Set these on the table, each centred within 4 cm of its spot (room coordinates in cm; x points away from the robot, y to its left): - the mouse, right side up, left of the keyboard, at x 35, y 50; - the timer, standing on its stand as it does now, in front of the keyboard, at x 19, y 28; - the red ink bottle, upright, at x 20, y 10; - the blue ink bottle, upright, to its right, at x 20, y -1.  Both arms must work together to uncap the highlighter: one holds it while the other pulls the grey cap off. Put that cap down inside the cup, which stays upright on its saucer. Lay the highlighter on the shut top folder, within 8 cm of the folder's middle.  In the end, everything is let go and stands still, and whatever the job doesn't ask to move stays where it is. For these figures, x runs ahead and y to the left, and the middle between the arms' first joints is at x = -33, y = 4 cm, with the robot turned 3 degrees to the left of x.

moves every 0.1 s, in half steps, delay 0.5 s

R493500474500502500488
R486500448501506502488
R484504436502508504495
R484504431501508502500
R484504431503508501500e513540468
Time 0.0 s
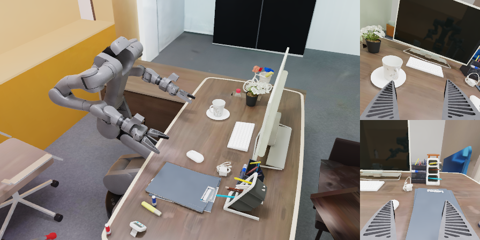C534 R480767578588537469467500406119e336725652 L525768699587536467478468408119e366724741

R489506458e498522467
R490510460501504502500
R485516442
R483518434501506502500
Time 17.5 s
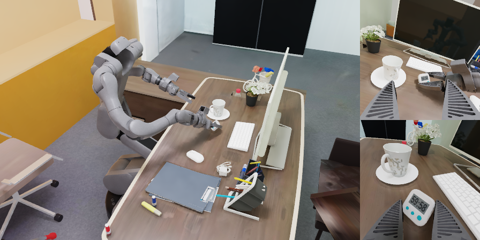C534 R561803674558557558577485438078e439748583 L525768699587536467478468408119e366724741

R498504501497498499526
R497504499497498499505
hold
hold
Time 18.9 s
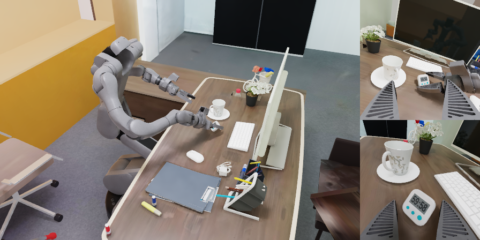C534 R560804674557558558578485439106e439747582 L525768699587536467478468408119e367724741

R458484443499512503493 L499504478504506498500
R454498434499516503500 L499506478504506500500e520510534
R447510433498516505500 L499506478504506500500e522510538
R462514454498510505500e452510487 L498506483
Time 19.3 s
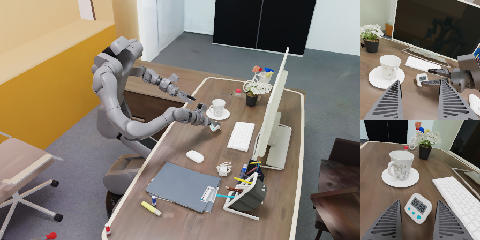C534 R556794671558556559578484439074e436746577 L525768696586537466477469408094e368725745

R462518454500512504500e448512491 L499506480500504500500
R453518446500516504500 L499508476503504501500
R446520436500518504500 L500510475504506500500
R460520455500512504500 L501506484e518512517
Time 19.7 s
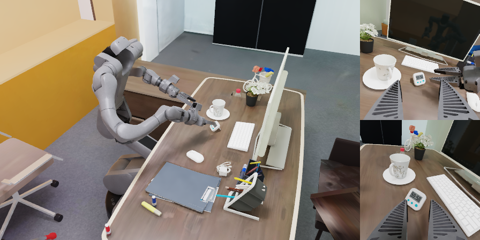C534 R549788660563555555572484433054e427745570 L524769692585537463473472408094e371726752

R461520457500512504500 L500506482503504501500e519512519
R460506446501516502500 L498506471503506501500
R450508440501518502500 L498508467504508500500
R462510463501512502500e446494492 L500506482504506498500
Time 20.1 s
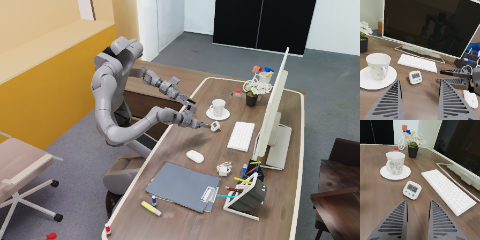C534 R542787651568555549566484426054e416746566 L524771687584538461470472409094e374728755

R462510463504512503500e445494495 L501508484503506501500
R458508450503516501500 L501506477503506501500
R447514442502520504500 L500506470504506500500
R461512464502512504500 L501504481
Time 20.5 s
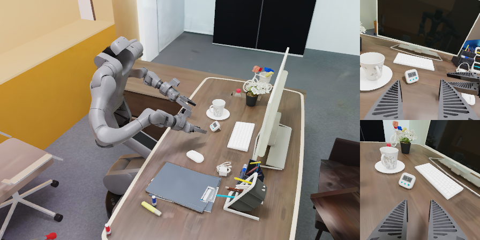C534 R535789640572556542558485420054e405744562 L524772683582539459467474409094e378731758

R462510463501512502500 L501506484504504498500
R459504449503518501500 L499510478504506500500
R449510443504520503500 L499508473504508500500
R462514463502512504500e451478501 L502504483
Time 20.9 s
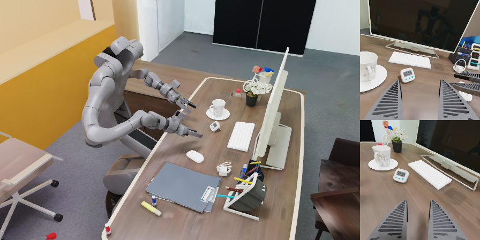C534 R528788630576555534549485414054e393741559 L523773678580540456463476410094e381734759

R462514463502512504500e451482506 L502506483503504501500
R448520453503518505500 L499510476504506500500
R441522448505522504500 L499510473504506500500e531518511
R456518469502512504500e459468504 L501506484
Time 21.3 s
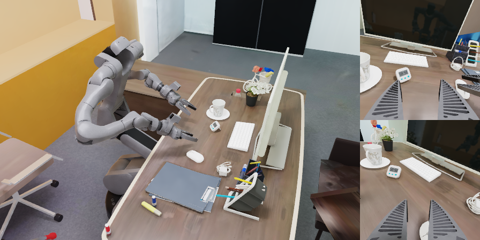C534 R521788621580554526539486409054e383733556 L523774674579541454460478411094e384737759

R455520470502512504500e453480514 L500506479502506499500
R445524452503520505500 L498508474504508500500
R435528446504522507500 L497510470504508500500
R448530471504514507500e431520545 L502504483
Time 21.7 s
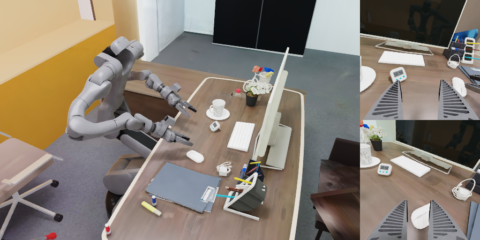C534 R515788610583553517528487405054e374726555 L523776669577542452456480412094e388740760

R448530466506514506500e424536561 L502506483504504498500
R453514446504520503500 L499510478504506500500
R443520435503524505500 L500510475504506500500
R458520459501516506500 L503506485
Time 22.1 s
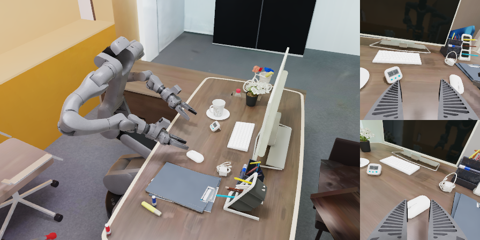C534 R509786601585552508517487402054e365719556 L522777664575543449452481414094e393743761

R460516458500516504500 L503506485504504500500
R455510445501520502500 L499508478504506500500
R446510436502522504500e443494555 L502508474504508500500
R464506458503516501500e462498540 L503506485504504500500
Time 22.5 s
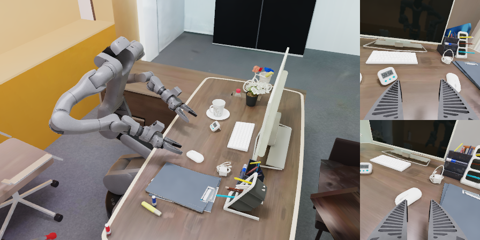C534 R501788593586552500505490401054e352722566 L522778659573544447449483416094e397747760

R464510458501516502500 L501504481504504498500
R456508446501520502500 L501508477504506500500
R451502433503524501500 L500510475504508500500
R466502457503516501500 L503504485
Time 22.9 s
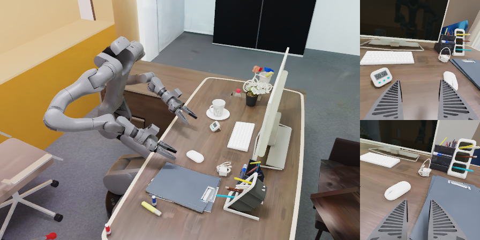C534 R494789583584553490493491401054e343720573 L522780655571545446446485417094e402750759

R466504457503516501500 L501506481504504498500
R458502443502520499500 L498508474504506500500
R452504435503524501500 L502510474504506500500
R467504454501516502500e482500534 L503506485
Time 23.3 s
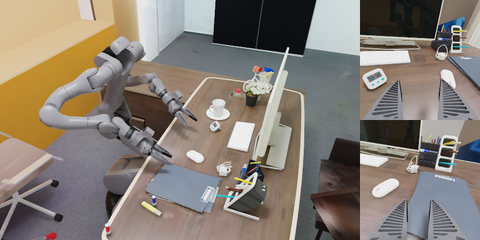C534 R486790574582553480481492402054e336719580 L522781650568547444443487419094e406753758

R466502457503516501500e483502536 L503506485504504500500
R457504444501520502500 L502508478504506500500
R448508437501524502500 L503508476504506500500
R464508458501516502500 L503506485
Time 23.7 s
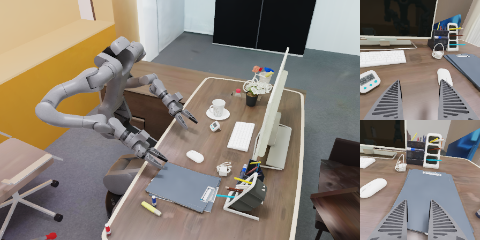C534 R479790564580553471470493405054e331717586 L521782645566548442439488421094e411755756

R465504455503516501500 L503504485504504498500
R456502442503520501500 L502508478504506498500
R449504434503524501500 L503510476506506499500
R463504456502516499500 L503506485504504500500
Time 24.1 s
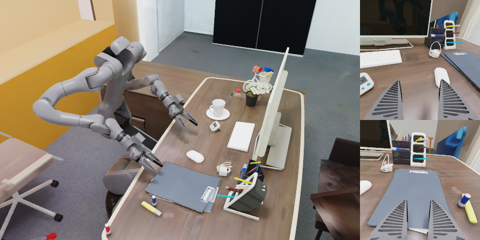C534 R473789555576553462458494409054e328717593 L521784641564549440436489424094e416758754

R466502457502516499500 L505504484504504498500
R457502444503520501500 L501508477504506500500
R451502433501522502500 L502508474504506500500
R466502457500514500500e498510522 L505504484
